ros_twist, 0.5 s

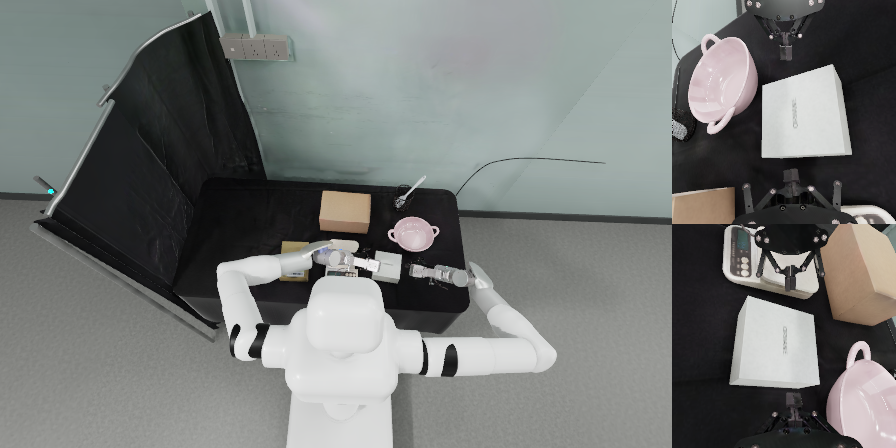R 407 -249 76, 40 66 -64, 88 -7 47, 0. L 421 -87 76, 32 -64 -70, -88 8 -48, 0. Camera -150 8 1377, 49 3 -87, 9 -100 1

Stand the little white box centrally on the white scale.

right_twist: {linear: {x: 0.004, y: 0.019, z: -0.081}, angular: {x: 0.00, y: 0.00, z: 0.00}}
right_gripper: {position: 0.000}
left_twist: {linear: {x: 0.002, y: -0.021, z: -0.079}, angular: {x: 0.00, y: 0.00, z: 0.00}}
left_gripper: {position: 0.000}
